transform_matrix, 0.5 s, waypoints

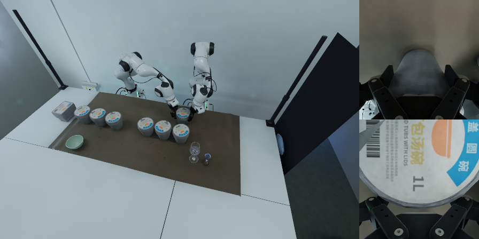R 365 245 82, 1 28 -96, 100 3 1, 88. L 364 367 82, -1 -29 -96, 100 -1 -1, 88. Camera 1379 522 1171, -66 -16 -74, -24 97 0
right matrix: -0.032 0.999 0.005 0.365 0.958 0.029 0.285 0.245 0.284 0.014 -0.959 0.082; gripper: 0.088
left matrix: 0.006 1.000 -0.007 0.364 0.957 -0.008 -0.288 0.367 -0.289 -0.005 -0.957 0.082; gripper: 0.088

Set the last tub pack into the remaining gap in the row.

right matrix: -0.029 1.000 -0.010 0.366 0.956 0.031 0.291 0.257 0.291 -0.001 -0.957 0.123
left matrix: -0.008 1.000 0.001 0.365 0.958 0.008 -0.286 0.360 -0.286 -0.002 -0.958 0.124
